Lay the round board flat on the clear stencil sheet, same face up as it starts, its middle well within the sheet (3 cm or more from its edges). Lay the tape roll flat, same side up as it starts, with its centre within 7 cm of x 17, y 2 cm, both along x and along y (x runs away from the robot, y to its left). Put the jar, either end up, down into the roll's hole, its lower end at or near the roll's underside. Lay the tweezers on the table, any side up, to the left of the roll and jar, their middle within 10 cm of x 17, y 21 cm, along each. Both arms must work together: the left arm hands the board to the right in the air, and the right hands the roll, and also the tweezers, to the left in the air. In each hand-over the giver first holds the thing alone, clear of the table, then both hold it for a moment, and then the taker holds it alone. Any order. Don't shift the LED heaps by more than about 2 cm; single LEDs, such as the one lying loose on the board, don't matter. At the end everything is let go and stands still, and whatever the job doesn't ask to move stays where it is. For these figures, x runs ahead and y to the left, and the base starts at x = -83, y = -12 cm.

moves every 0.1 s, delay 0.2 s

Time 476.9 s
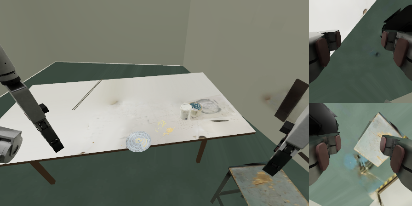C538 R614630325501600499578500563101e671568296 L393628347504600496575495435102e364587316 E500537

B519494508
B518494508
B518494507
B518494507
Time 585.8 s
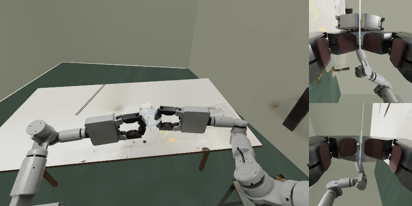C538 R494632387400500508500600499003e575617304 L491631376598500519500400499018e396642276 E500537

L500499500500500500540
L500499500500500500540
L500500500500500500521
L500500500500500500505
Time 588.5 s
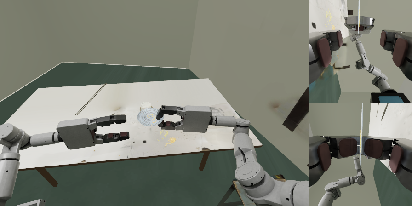C538 R501635393401506513505600497003e578617304 L464631371598500519500400499101e380641273 E500537

R620522552494523484500e533499507
R682524563490535479500e546497508
R628510540495524485500e533497506
R604498522497519489500e526496504
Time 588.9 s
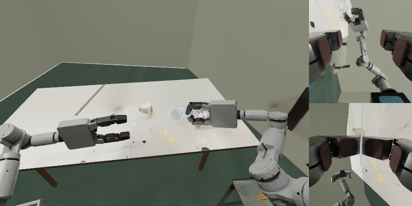C538 R554650420418536545528593477003e592617308 L464631370598500519500400499102e380641273 E500537

R597497516496518491500e523496503
R556495509499510495500e514497502
R510498501
hold
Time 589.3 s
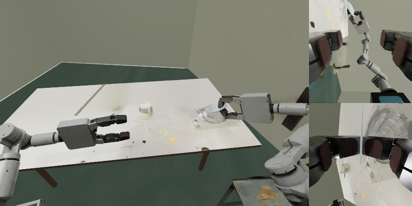C538 R600650431441550564534587463003e604616310 L465631370598500518500400499102e380641273 E500537

hold
hold
hold
hold
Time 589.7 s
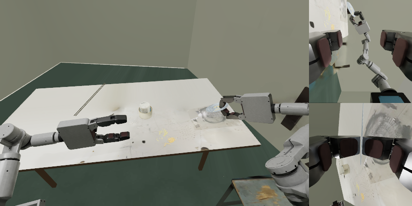C538 R601650431442550564534586463003e604616310 L464631370598500518500400499102e380641273 E500537

hold
R500504500
R500510500
R500513500
R499512500e509513489
R499512500e511514487
R501516498
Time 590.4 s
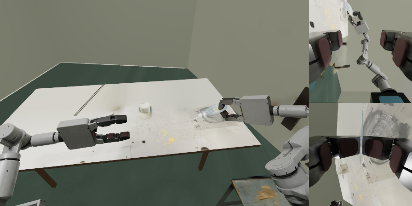C538 R600654431441550563534587463003e605618309 L464631370598500518500400499102e380641273 E500537

R501508499500500500530
R501502499500500500530
R501499499500500500511
R501499499e507505494
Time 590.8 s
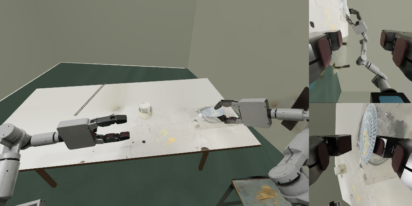C538 R600658430441550563534586463030e607621305 L464631370598500518500400499102e380641273 E500537

R504503495e509508491
R508508491
R509508491
R509507492
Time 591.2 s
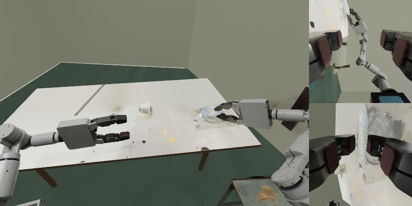C538 R601660429441550563534587463030e609624303 L464631370598500518500400499102e380641273 E500537

R509504491
R509501489e510507491
R510500489e511508490
R507502493499500499505
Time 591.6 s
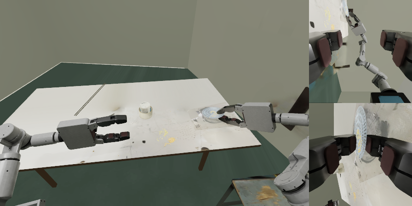C538 R604661426441550563534587463031e611625301 L464631370598500518500400499102e380641273 E500537

R507500494
R508499491
R510499490500500500506
R507500494e508505492
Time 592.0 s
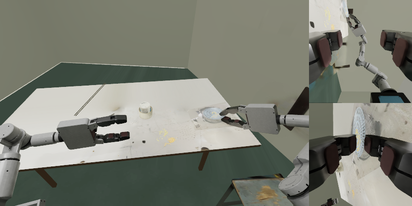C538 R608662422441551563535586463036e615628299 L464631370598500518500400499102e380641273 E500537

R507500494e509506491
R509501490500500500506
R510500489
R506500493
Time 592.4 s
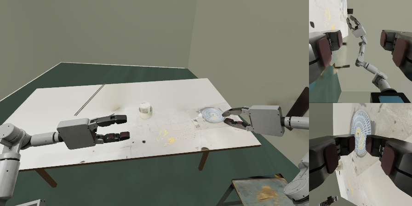C538 R611662419441550563534586463035e618629297 L464631370598500518500400499102e380641273 E500537

R507479493
R511458489
R514452489501501499540e519491503
R514456488500500500540e520491502
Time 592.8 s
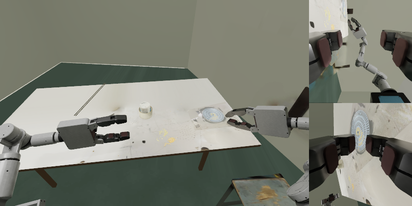C538 R614656415441551563534586462033e620629296 L464631370598500518500400499102e380641273 E500537

R513459487500500499540
R514457489501501499528
R508475494501500500510
R504493499
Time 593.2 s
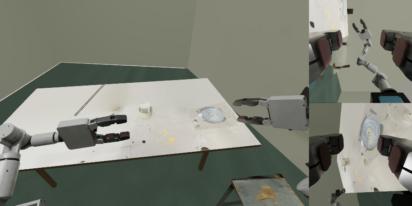C538 R619636409441551563534586462101e628624298 L464631370598500518500400499102e380641273 E500537

hold
hold
hold
hold
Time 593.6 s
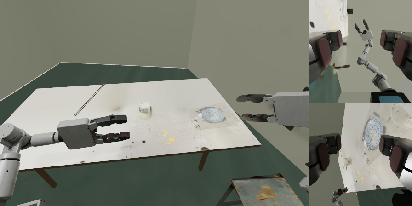C538 R621633409442550564534587463101e629623299 L464631370598500518500400499102e380641273 E500537

hold
hold
hold
hold
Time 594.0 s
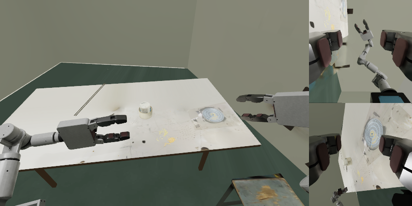C538 R621633409442550564534587463101e629623299 L464631370598500518500400499102e380641273 E500537

hold
hold
hold
hold
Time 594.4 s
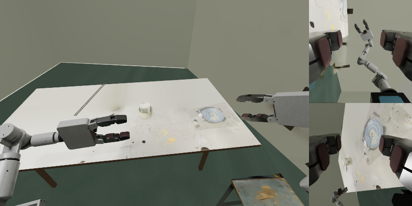C538 R621633409442550564534587463101e629623299 L464631370598500518500400499102e380641273 E500537

hold
hold
hold
hold
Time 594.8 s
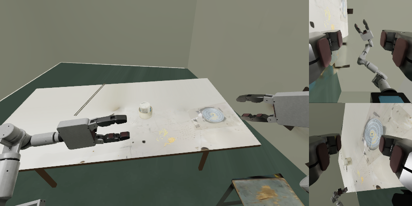C538 R621633409442550564534587463101e629623299 L464631370598500518500400499102e380641273 E500537

done
